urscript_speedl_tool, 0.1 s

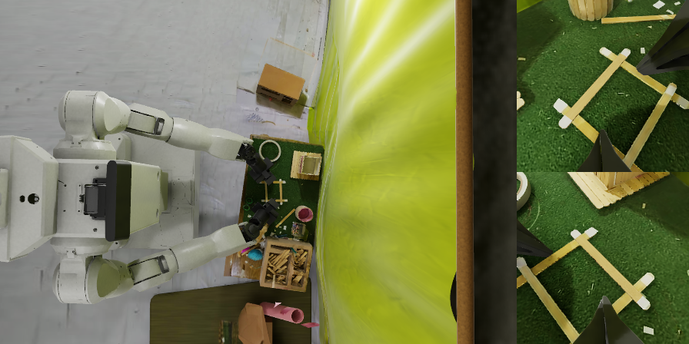R 81 1972 -76, 48 64 60, 77 1 -64, 0. L 71 1976 5, 50 64 -59, -77 0 -64, 0. Base. Camera 1999, 1 100 2, 100 -1 0

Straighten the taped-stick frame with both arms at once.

speedl(in_tool([-0.002, 0.005, 0.001, 0.00, 0.00, 0.00]), a=5) # right
rq_move(255) # right
speedl(in_tool([0.000, 0.000, 0.000, 0.00, 0.00, 0.00]), a=5) # left
rq_move(255) # left
set_base([0.000, 0.000, 0.00])
